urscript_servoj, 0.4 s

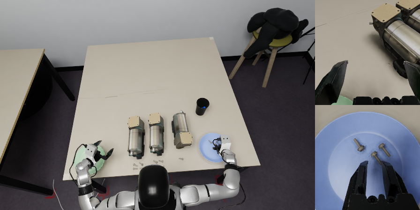R joints -13 -86 24 21 82 25 20, 282 -382 43, 63 1 -77, -1 -100 -2, 19. L joints 3 67 38 -7 -49 37 -53, 290 265 168, 76 -54 -35, -57 -82 2, 81. Camera -86 -8 1174, 52 -2 -85, -7 -100 -2
servoj([-0.2344, -1.4930, 0.4270, 0.3606, 1.4228, 0.4381, 0.3473]) # right
rq_move(196) # right
servoj([0.0566, 1.1698, 0.6635, -0.1177, -0.8557, 0.6480, -0.9325]) # left
rq_move(3) # left

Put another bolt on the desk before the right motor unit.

servoj([-0.3135, -1.4461, 0.4595, 0.4180, 1.3743, 0.4608, 0.3612]) # right
rq_move(0) # left
